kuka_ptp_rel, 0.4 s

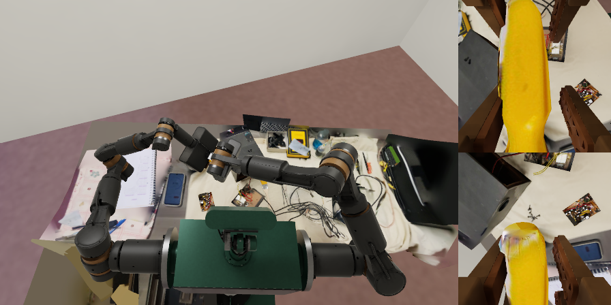R joints 46 119 140 69 144 -59 7, 347 32 291, 25 -3 -97, -86 44 -24, 25. L joints -155 -80 149 -116 -75 90 26, 367 78 295, -4 -54 -84, -86 44 -24, 30. Camera -130 32 1237, 50 -1 -87, 2 -100 2

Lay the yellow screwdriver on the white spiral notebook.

R: PTP_REL {A1 0.00, A2 0.00, A3 -0.01, A4 0.00, A5 -0.02, A6 0.00, A7 0.17}
R: GRIP(39.0)
L: GRIP(0.0)
